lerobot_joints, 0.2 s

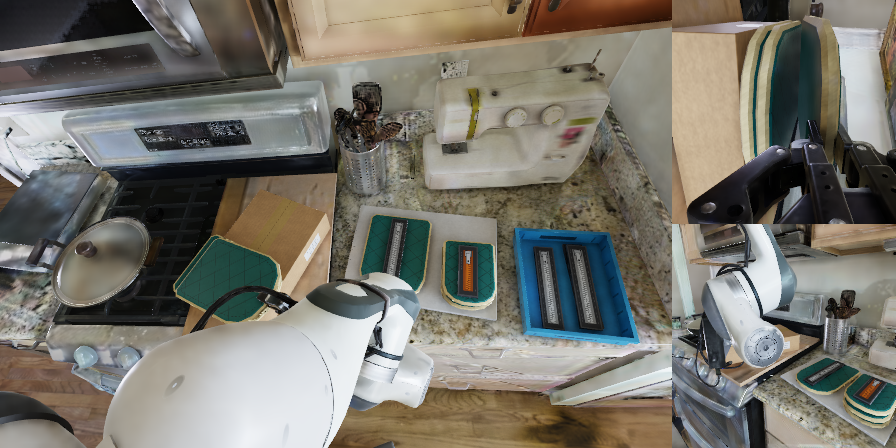R joints -27 0 -5 -160 82 98 -69, 385 55 193, 44 88 -17, 8 15 98, 15. Camera 142 -205 847, 53 16 -83, 7 -99 -15
{"j1.pos": -27.2, "j2.pos": -0.5, "j3.pos": -4.8, "j4.pos": -160.4, "j5.pos": 81.8, "j6.pos": 97.8, "j7.pos": -69.3, "grip.pos": 17}

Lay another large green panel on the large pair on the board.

{"j1.pos": -27.1, "j2.pos": -0.5, "j3.pos": -4.9, "j4.pos": -160.0, "j5.pos": 81.0, "j6.pos": 97.4, "j7.pos": -68.7, "grip.pos": 0}
